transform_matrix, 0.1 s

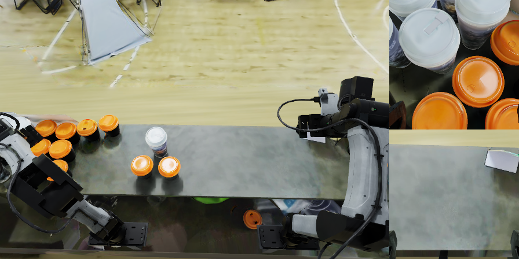R 270 -353 304, 46 0 -89, 1 -100 1, 98. L 265 679 188, 38 54 -75, 80 -59 -2, 97. Camera -134 10 890, 56 3 -83, 2 -100 -2
right matrix: 0.888 0.011 0.459 0.270 0.013 -1.000 -0.002 -0.353 0.459 0.008 -0.888 0.304; gripper: 0.098
left matrix: 0.457 0.804 0.380 0.265 0.595 -0.594 0.542 0.679 0.661 -0.021 -0.750 0.188; gripper: 0.097

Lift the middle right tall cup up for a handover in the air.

right matrix: 0.888 0.011 0.460 0.270 0.013 -1.000 -0.002 -0.353 0.460 0.008 -0.888 0.304
left matrix: 0.420 0.824 0.381 0.266 0.608 -0.567 0.555 0.704 0.673 -0.002 -0.740 0.194; gripper: 0.098
